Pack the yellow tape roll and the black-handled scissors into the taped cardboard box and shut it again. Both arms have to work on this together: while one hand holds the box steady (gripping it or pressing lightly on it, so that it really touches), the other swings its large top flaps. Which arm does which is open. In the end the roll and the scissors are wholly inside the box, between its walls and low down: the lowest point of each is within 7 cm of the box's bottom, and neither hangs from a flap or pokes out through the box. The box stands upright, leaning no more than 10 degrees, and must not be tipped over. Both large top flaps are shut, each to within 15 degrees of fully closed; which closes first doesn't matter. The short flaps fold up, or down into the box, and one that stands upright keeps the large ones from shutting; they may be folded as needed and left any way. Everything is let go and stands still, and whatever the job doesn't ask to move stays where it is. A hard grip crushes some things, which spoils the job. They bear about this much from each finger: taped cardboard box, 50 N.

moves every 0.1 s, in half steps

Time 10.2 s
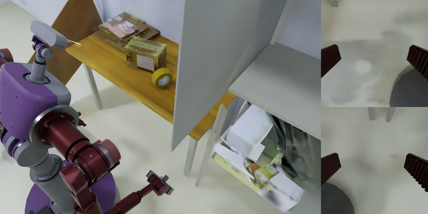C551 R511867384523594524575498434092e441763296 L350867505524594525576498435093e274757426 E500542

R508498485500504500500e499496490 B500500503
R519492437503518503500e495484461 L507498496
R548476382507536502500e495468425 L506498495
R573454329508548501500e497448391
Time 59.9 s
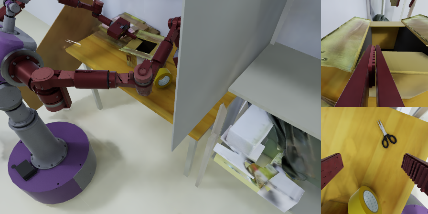C551 R547724485537593492469504405085e487669409 L460729579587531462459501409000e322655586 E500542

R606498362487500488500e499484425
R560498413491500492500e498492454
R523500465e499498483
R505500493
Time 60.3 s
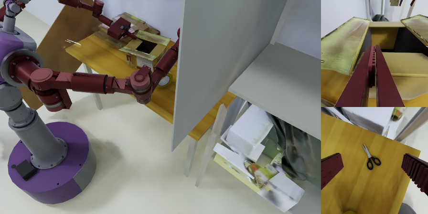C551 R559724468541590486468500405085e486667398 L461729578587531461459501409000e322655586 E500542

hold
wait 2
R503520500497502497500e501508504
R510572497491506487500e502526506
R513630494486506475500e501548507
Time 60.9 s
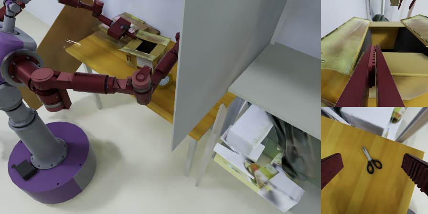C551 R561733468548586482465500406085e486671399 L461729578587531462459501409000e322655586 E500542

R505664496484500469500e501564504
R489670499488492471500e497566503
R476650502495488478500e496556498
R477598501497490487500e496538498
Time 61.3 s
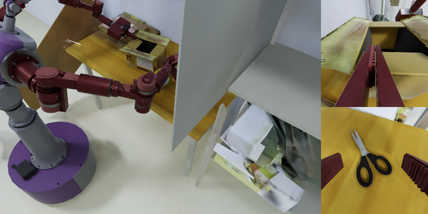C551 R559764468564574479469500405085e486682400 L461729579587531462459501409000e322655586 E500542

R489540502497494497500e498516501
R497508503
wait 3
R500502500
R500504500
R501504502500502500500
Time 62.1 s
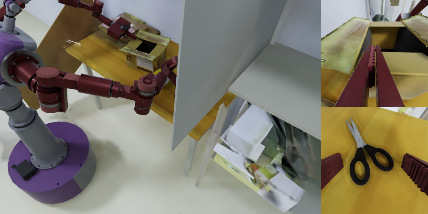C551 R558768468565573480471500404085e486684400 L461729579587531462459501409000e322655586 E500542

R501506502
R500506500
R500506500
R501504502
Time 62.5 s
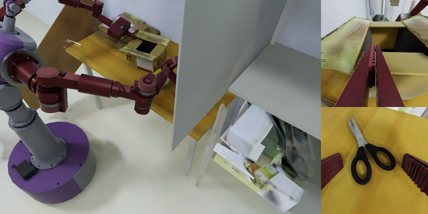C551 R558768469565574480470500405085e486684400 L461729579587531462459501409000e322655586 E500542

R501504502
R498502501500500500495
R498502501500500500495
R500500500500500500489
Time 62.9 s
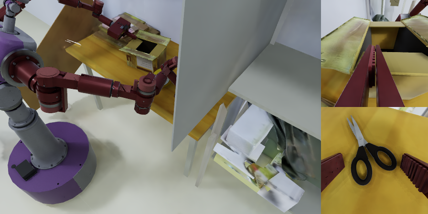C551 R558768469565574480470500405078e486684401 L461729579587531462459501409000e322655586 E500542

R500500500500500500489
R500502500500500500489
R500502500500500500489
R500500500500500500489
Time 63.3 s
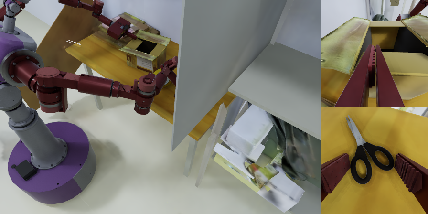C551 R558769469565574480470500405062e486684401 L461729579587531462459501409000e322655586 E500542

R500500500500500500489
R500500500500500500489
R500500500500500500495
R500500500500500500495
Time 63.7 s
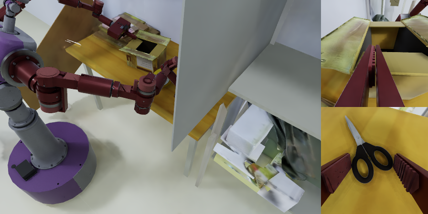C551 R558769469565574480470500405060e486684401 L461729579587531462459501409000e322655586 E500542

R498500501500500500495
R500500500500500500505
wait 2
R494492521504504502500e500498516
R480466575512510508500e503490556
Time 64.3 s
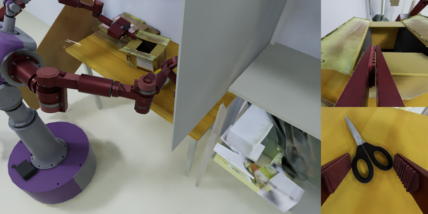C551 R557767471563575479467501405060e486683405 L461729578587531461459501409000e322655586 E500542

R453428645523516520500e499474603
R416384706532520531500e491454643
R369348740535516541500e473430665
R321322746533510548500e455412668
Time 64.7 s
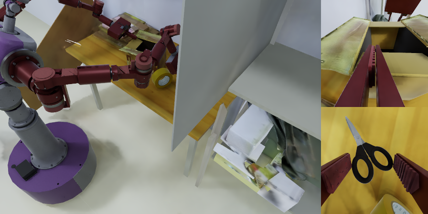C551 R535742513539592490454511412060e482673431 L461729578587531461459501409000e322655586 E500542

R386390643519504528500e467444597
R373388625516498528500e458440583
R323356637518496540500e441422600
R315346631518490537500e433420591
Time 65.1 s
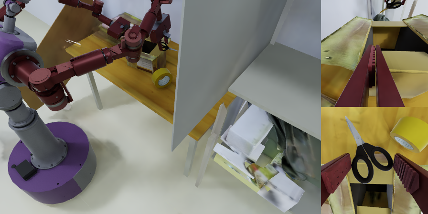C551 R503714543514599504452511413060e472659453 L461729580587531462460501408000e322655587 E500542

R384406570510492521500e456450553
R455464525504498507500e482480518
R493492504
hold
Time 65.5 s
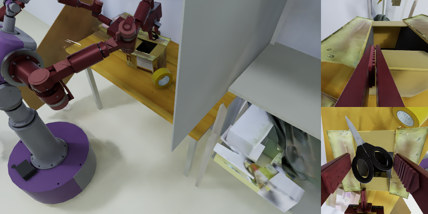C551 R492705550508599507454510412060e466654460 L460729581587531463460501408000e321655587 E500542

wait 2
R476498521501508504500e481498524
R413500561498526513500e440498572
R358508587493538519500e405498604
R371512568493530516500e417500585
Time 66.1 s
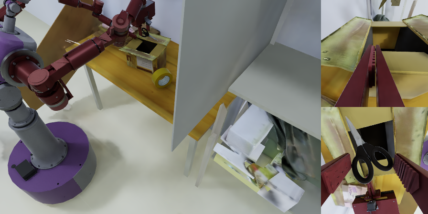C551 R474707561500600504436503423060e456653471 L461729580587531462460501408000e322655587 E500542

R438506529497512508500e463500534
R487500506
hold
hold
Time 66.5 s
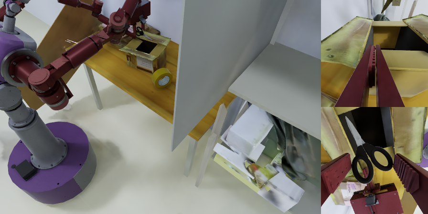C551 R469707564497600503434500425060e452655476 L460729581587531463460501408000e321655587 E500542

hold
hold
R505550506504498502500e521534490
R509660511511498509500e557608468
R500744500511500517500e571662445
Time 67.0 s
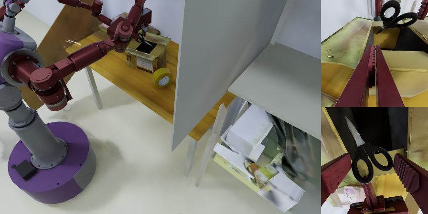C551 R470728566493599508434502425060e458665472 L460729581587531463460502408000e321655587 E500542

R487706485507502515500e551636446
R491594487504502507500e522562471
R497518497
hold
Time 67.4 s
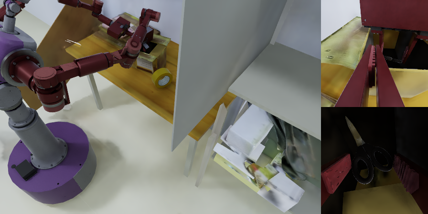C551 R469748563488599510433500426060e464681466 L460729581587531463460502408000e321655587 E500542

hold
hold
R500500500500500500515
R500500500500500500515
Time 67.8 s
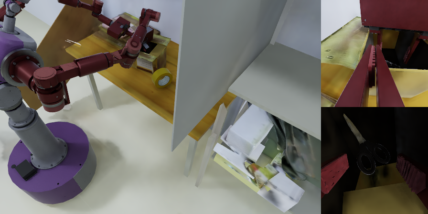C551 R469748563488599510433500426072e464681466 L460729581587531463460502408000e321655587 E500542

R502498499500500500506
hold
hold
hold
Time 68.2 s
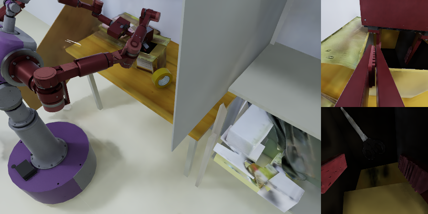C551 R469748563488599510433500426075e463679467 L460729581587531463460502408000e321655587 E500542

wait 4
R504464502497500497500e493476511
R514386501491498489500e473422533
R513324497489498483500e455382543
R503348495491500487500e459398532
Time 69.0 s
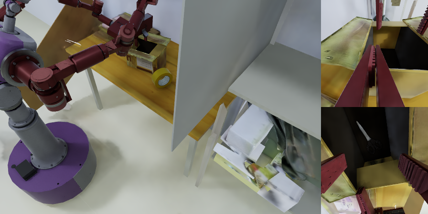C551 R471723563495600504434500425075e459666472 L461729580587531462460502408000e321655587 E500542

R499428498495502494500e476452515
R500484500
hold
hold
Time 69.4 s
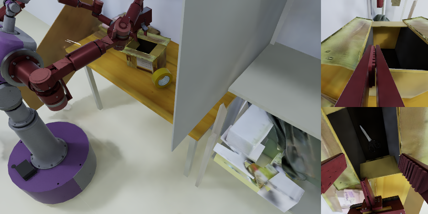C551 R471718562497600503433500426075e456661473 L461729580587531462460502408000e321655587 E500542

hold
R503500497502496499500e506502495
R515500490502490499500e515504487
R530496480502482499500e523504478
R541496468502476499500e532504467
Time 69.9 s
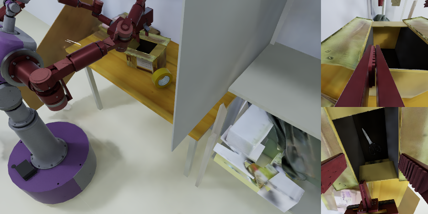C551 R475717560498600504442502419075e460661470 L460729580587531462460502408000e321655587 E500542

R552496456503468497500e542504454
R560496447502462496500e548506446
R563498438500460494500e549506440
R564498430502456496500e551508430
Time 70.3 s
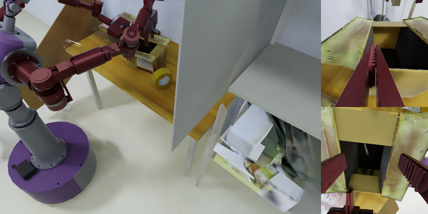C551 R487716548500600505469504405075e469662459 L460729581587531463460502408000e321655587 E500542

R562500421500452494500e552508422
R559504415499452496500e548508420
R552506413499452496500e542508420
R547506413496454495500e536508419
